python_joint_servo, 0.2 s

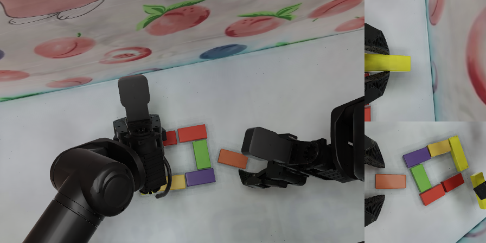R joints -50 -49 108 -106 -54 25 -14, 258 -104 50, 20 41 -89, 90 -45 0, 47. L joints -11 23 -45 -94 65 39 58, 382 101 57, 46 6 -88, -3 -100 -9, 30. Camera 177 45 1011, 19 -4 -98, -20 -98 0
right.servo_j([-0.869, -0.851, 1.887, -1.842, -0.942, 0.437, -0.250])
right.gripper.move(0.047)
left.servo_j([-0.188, 0.402, -0.784, -1.637, 1.139, 0.674, 1.015])
left.gripper.move(0.030)

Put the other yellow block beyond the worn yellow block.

right.gripper.move(0.048)
left.servo_j([-0.153, 0.381, -0.773, -1.609, 1.121, 0.626, 1.024])
left.gripper.move(0.000)
